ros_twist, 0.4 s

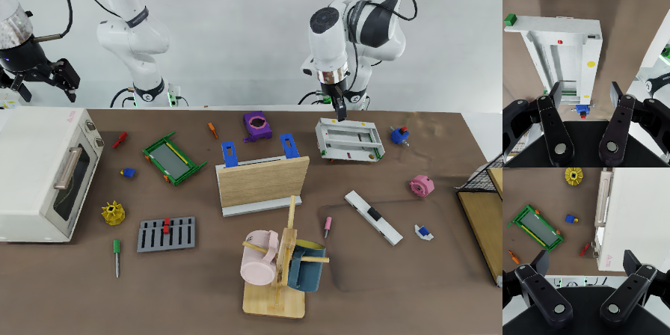R 505 -451 403, -12 -6 -99, 6 -100 5, 87. L 298 273 172, -8 34 -94, -99 -10 5, 65. Camera 1031 -35 884, -58 3 -81, 1 100 2

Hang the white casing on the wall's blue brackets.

right_twist: {linear: {x: 0.000, y: 0.000, z: 0.000}, angular: {x: 0.00, y: 0.00, z: 0.00}}
right_gripper: {position: 0.088}
left_twist: {linear: {x: -0.002, y: 0.009, z: -0.022}, angular: {x: 0.00, y: 0.00, z: 0.00}}
left_gripper: {position: 0.065}
